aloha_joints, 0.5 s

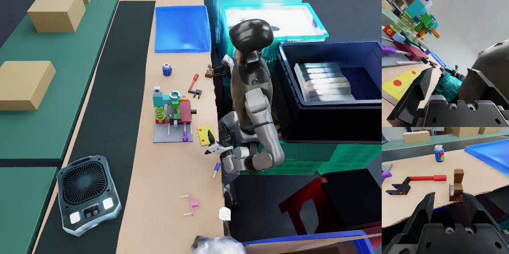R joints 41 -66 54 3 60 -81 -25, 78 -329 47, 88 -30 -36, -34 -94 -5, 51. L joints 12 59 -41 -3 -83 -18 -75, 122 89 102, 31 -90 29, -69 0 73, 69. Camera 260 737 948, -3 -61 -79, -100 5 0
[0.203, 1.033, -0.723, -0.047, -1.452, -0.312, -1.302, 0.84, 0.718, -1.152, 0.939, 0.058, 1.039, -1.408, -0.432, 0.62]

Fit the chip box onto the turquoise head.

[0.180, 1.052, -0.770, -0.046, -1.474, -0.344, -1.300, 0.85, 0.765, -1.094, 0.850, 0.091, 1.086, -1.332, -0.350, 0.63]
